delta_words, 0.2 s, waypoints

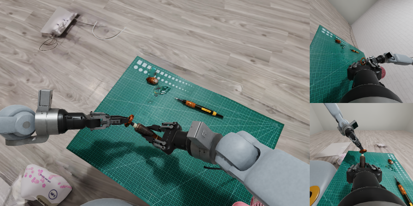R -35 662 198, -74 59 34, 42 0 91, 29. L -94 626 228, 96 27 12, 29 -81 -51, 25. Camera 762, -1 91 41, 100 1 0

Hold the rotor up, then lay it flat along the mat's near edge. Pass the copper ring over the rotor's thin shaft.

R right 0 close 29 L right 6 down 6 near 5 tipaway 0 close 25
